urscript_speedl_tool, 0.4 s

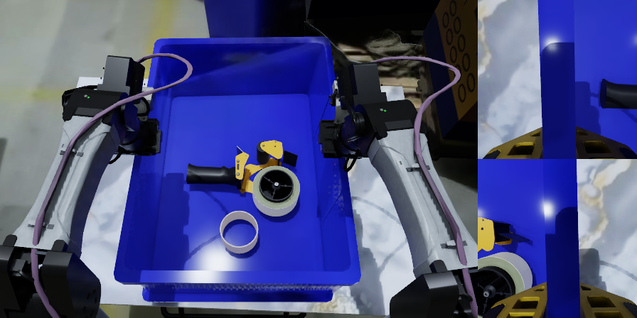R 199 661 382, 1 92 39, 100 1 -3, 14. L -187 671 388, 1 95 33, 100 0 -1, 14. Camera 871, 1 88 47, 100 -1 0

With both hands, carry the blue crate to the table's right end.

speedl(in_tool([-0.001, -0.002, 0.003, 0.00, -0.01, -0.01]), a=5) # right
rq_move(255) # right
speedl(in_tool([-0.005, 0.001, 0.005, -0.01, -0.02, 0.00]), a=5) # left
rq_move(255) # left
